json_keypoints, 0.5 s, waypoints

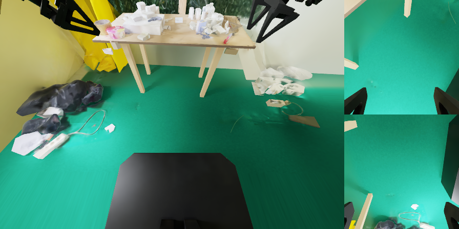R 618 -250 138, 1 11 -99, -99 10 1, 99. L 597 271 159, 37 -53 -76, -81 -58 0, 74. Base. Camera 220 26 277, 50 0 -87, 0 -100 0
{"right": {"points": [617.6, -263.6, 257.4, 677.3, -256.3, 137.8, 559.1, -243.9, 138.6]}, "left": {"points": [552.3, 333.9, 250.9, 559.0, 243.4, 159.4, 635.3, 298.2, 159.1]}, "base": [0.0, 0.0, 0.000]}

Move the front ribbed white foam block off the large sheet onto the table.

{"right": {"points": [617.9, -263.6, 257.4, 677.3, -256.3, 137.6, 559.1, -243.9, 138.7]}, "left": {"points": [552.3, 333.9, 250.8, 559.0, 243.3, 159.5, 635.3, 297.9, 159.1]}, "base": [24.8, 0.4, 0.000]}
